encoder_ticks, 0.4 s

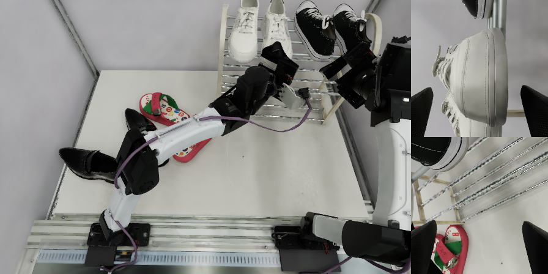R joints -11 73 89 -45 -6 36, 360 -332 374, 88 -6 -47, -35 -75 -56, 84. L joints -56 123 113 10 -17 91, 429 -174 382, 77 -63 2, 1 -2 -100, 85. Camera -119 15 861, 51 1 -86, 2 -100 -1
1924,2876,3066,1534,1979,2461,84,1407,3446,3337,2158,1859,3078,85

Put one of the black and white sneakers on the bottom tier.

2007,2880,3094,1555,2172,2725,84,1357,3307,3165,2155,1827,3065,84
